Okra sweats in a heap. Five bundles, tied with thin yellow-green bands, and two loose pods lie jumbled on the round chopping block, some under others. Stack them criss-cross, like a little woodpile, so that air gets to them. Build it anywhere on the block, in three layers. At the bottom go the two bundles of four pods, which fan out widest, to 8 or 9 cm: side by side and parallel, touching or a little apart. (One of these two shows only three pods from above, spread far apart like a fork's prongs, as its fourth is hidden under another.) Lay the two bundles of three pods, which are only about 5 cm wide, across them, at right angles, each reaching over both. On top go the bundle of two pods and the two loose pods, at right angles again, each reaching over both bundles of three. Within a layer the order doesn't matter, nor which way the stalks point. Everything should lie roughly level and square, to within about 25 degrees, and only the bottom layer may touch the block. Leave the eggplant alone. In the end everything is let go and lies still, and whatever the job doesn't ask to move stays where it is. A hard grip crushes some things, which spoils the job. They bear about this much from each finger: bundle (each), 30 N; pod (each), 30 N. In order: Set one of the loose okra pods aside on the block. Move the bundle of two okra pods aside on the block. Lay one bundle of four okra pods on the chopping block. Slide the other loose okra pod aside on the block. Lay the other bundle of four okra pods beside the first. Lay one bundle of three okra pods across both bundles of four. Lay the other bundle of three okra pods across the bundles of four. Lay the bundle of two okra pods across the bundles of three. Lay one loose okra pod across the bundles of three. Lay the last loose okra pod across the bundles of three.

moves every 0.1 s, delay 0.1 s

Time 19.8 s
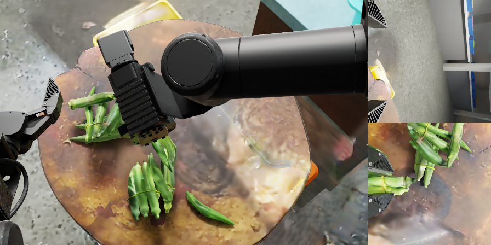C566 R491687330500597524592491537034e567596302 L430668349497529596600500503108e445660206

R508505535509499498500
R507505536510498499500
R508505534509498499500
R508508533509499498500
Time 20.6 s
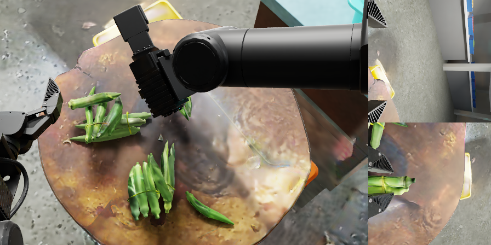C566 R497693357502588547590478537034e566599301 L430668349497529596600500503108e445660206

R500516505501500500500
R501517503
R500515501
R501511502501499499500
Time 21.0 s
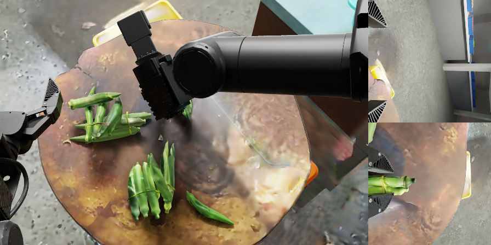C566 R498697358502588548590478537034e565601301 L430668349497529596600500503108e445660206

R501509502
R500509501
R500509501e499511497
R500509501e500511497
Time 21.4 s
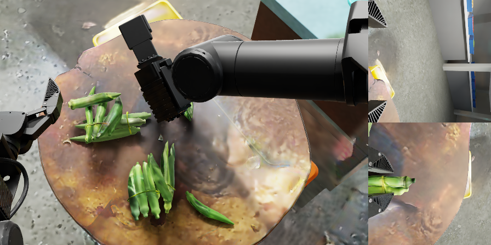C566 R498700360502587549590476537034e564603300 L430668349497529596600500503108e445660206

R500508499
R500504500
R499502499
hold
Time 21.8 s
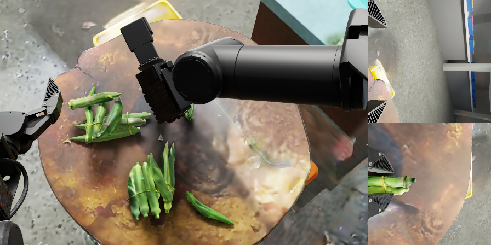C566 R498702359503587549590477537034e563605300 L430668349497529596600500503108e445660206

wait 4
R499500499501500500540
R499500499501500500540
R500489493500500500537
R500477488500500500519
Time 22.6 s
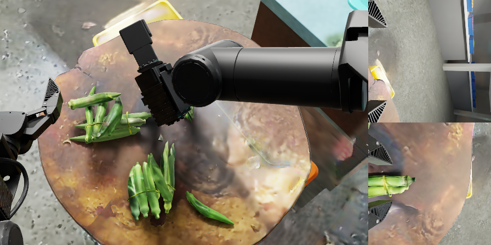C566 R498700357503587549590476537074e565605300 L430668349497529596600500503108e445660206

R497476479499501500508
R495481472498501499500
R494485467497500499500
R496490481e504503499
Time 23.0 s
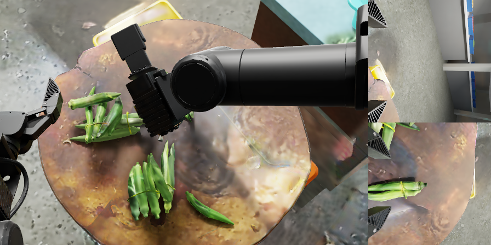C566 R496693347505588546590476537079e567604300 L430668349497529596600500503108e445660206

R496495481498501499500e501506499
R496497471497502498500
R491497462496501498500
R493498476
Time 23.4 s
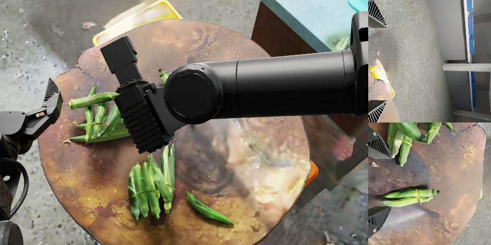C566 R494691335508590543590475537079e566605300 L430668349497529596600500503108e445660206

R494499477498500499500
R495498470497502498500e492495501
R491499461495501498500e488493501
R496497479
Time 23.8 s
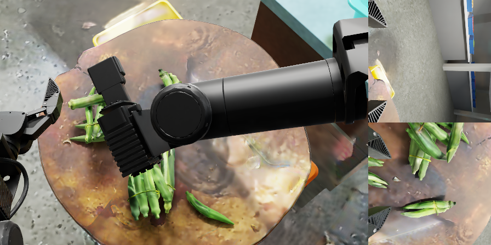C566 R491691325510592538590475536079e564605300 L430668349497529596600500503108e445660206

R496497479498500498500
R496497471497502497500
R492498465496501498500e484491500
R495500475e487485502
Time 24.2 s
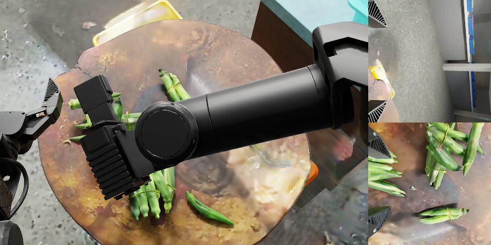C566 R488691313513594533590475536079e559604300 L430668349497529596600500503108e445660206

R497497485500500498500
R498498484
R497499483498500499500
R499500485e489484501
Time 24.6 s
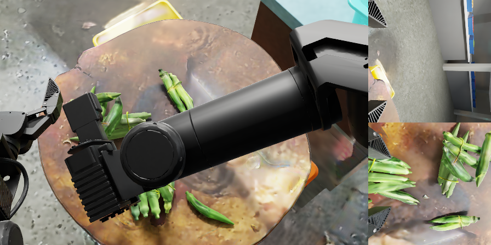C566 R487690307515594531589474536079e555601300 L430668349497529596600500503108e445660206

R498499488499501499500e487480501
R500496495
R500498494500500499500
R501499493
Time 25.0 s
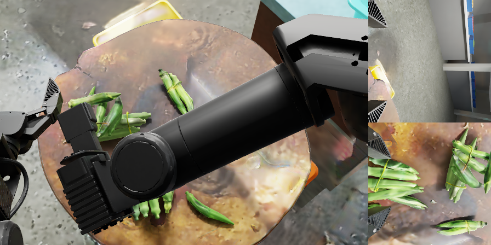C566 R485689303515594530589474536079e551596300 L430668349497529596600500503108e445660206

R500499493499500499500e491487500
R499500492e490485499
R500498499
hold
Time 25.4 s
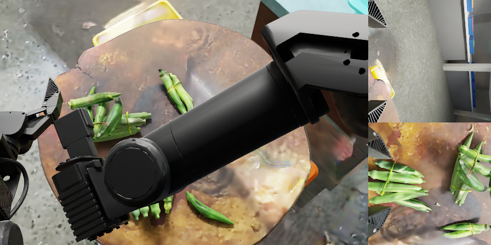C566 R485689300516594529589474537079e549594300 L430668349497529596600500503108e445660206

hold
hold
hold
R502502501
R502505502
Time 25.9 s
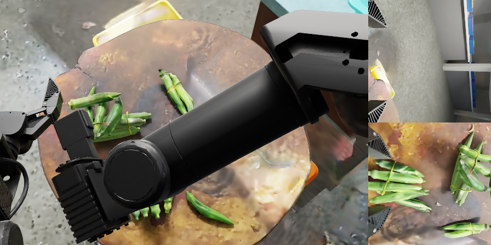C566 R485690300516594529589474537079e549594300 L430668349497529596600500503108e445660206

R502507503
R502508503
R502508502
R502508502
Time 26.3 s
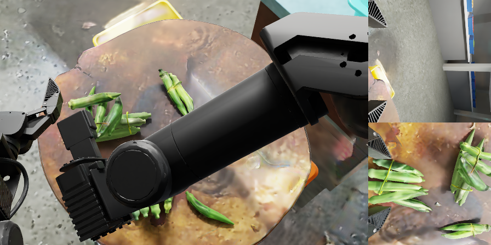C566 R486693301516594529589474536079e549595300 L430668349497529596600500503108e445660206

R502508502
R502508502e498499499
R501508502e498499499
R501506504
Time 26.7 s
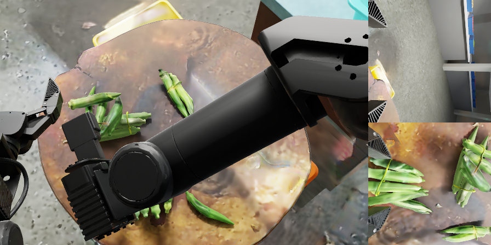C566 R486695302516594529589474537079e549595300 L430668349497529596600500503108e445660206

R501507504
R502508502
R502508502
R501506501
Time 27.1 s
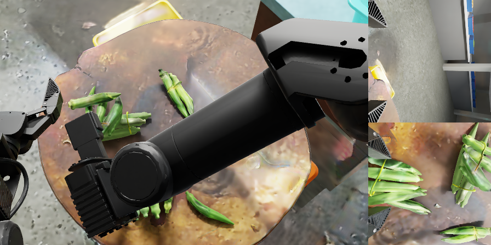C566 R487698303516594529589474536079e549596299 L430668349497529596600500503108e445660206

R501503500
hold
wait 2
R500500500499500500494
R500500500499500500494
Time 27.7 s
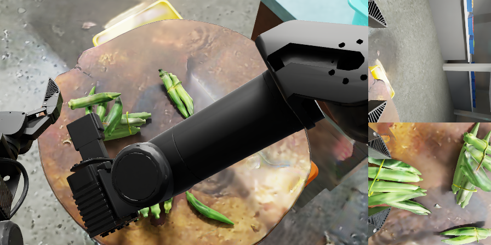C566 R487699303516594529589474537078e549596299 L430668349497529596600500503108e445660206

R500500501500500500488
R500500500500500500488
R500500500500500500488
R500500500500500500488
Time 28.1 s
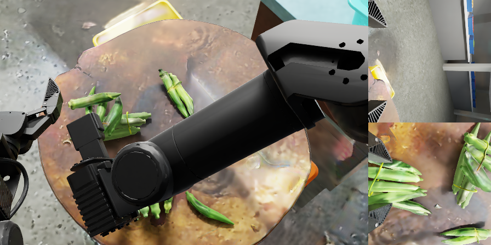C566 R487699303516594529589474537063e549596299 L430668349497529596600500503108e445660206

R500500500500500500488
R500500500500500500488
R500500500500500500488
R500500500500500500494
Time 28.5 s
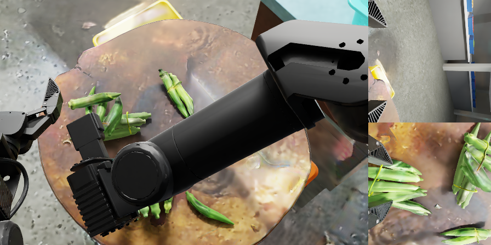C566 R487699303516594529589474537060e549596299 L430668349497529596600500503108e445660206

R500500500500500500494
R500493501500500500494
R500485501500500500504
R499475501
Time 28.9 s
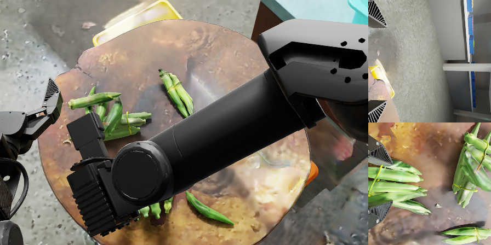C566 R487696303516594528589473537060e549595300 L430668349497529596600500503108e445660206

R499469501
R498480501
R498492501
hold
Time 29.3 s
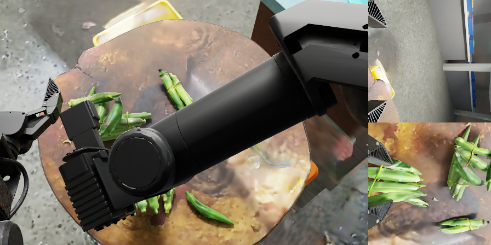C566 R487689303516594529589474537060e553591301 L430668349497529596600500503108e445660206

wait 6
R510500506500497503500
R520500513500494506500
R530501519500493508500
R532501519500491509500
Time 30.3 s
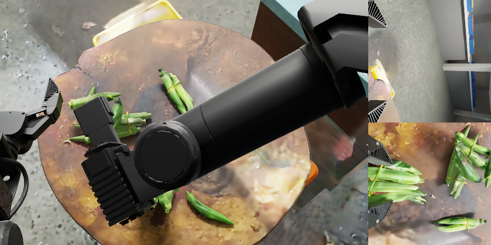C566 R493689307506595530588481544060e563588302 L430668349497529596600500503108e445660206

R534500519500492508500
R533500519500492508500
R533500520500492509500
R535500520499493509500
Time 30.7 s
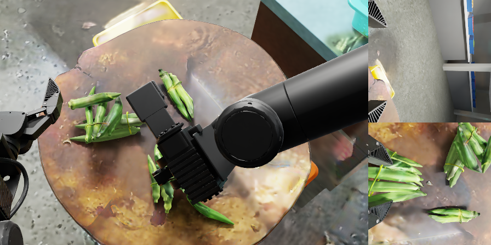C566 R505689314488595529583493556060e583584301 L430668349497529596600500503108e445660206

R522500512500496505500
R522500513500496504500
R525500514498493508500
R535500521498494509500e548501478
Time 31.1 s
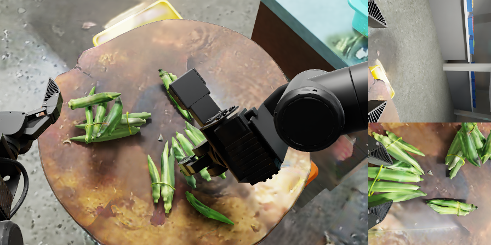C566 R516688320474593525576504565060e601582294 L430668349497529596600500503108e445660206

R523501514499497505500e530503485
R522501514499497505500
R525500515498493508500
R536501523498494508500
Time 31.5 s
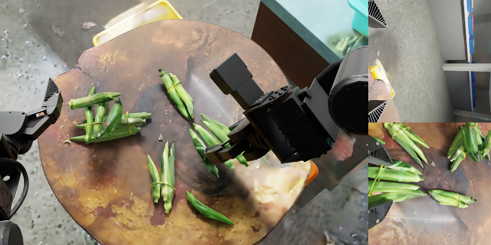C566 R526688325462590520569513571060e613582287 L430668349497529596600500503108e445660206

R524501515499497505500
R524504514498497504500
R526507515497494507500
R533509521497496507500
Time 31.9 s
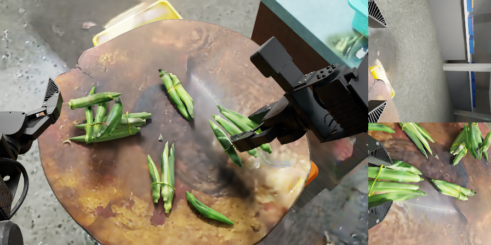C566 R535689330453587515562520576060e619583282 L430668349497529596600500503108e445660206

R523507513498497505500
R514514507
R507518503499499501500
R505519500
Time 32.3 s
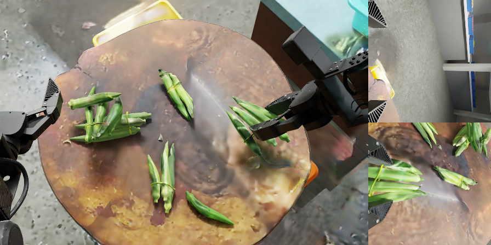C566 R541693334448585512558525577060e622585279 L430668349497529596600500503108e445660206

R504516500e499511501
R503513499499499501500e500511500
R503510499
R503509501
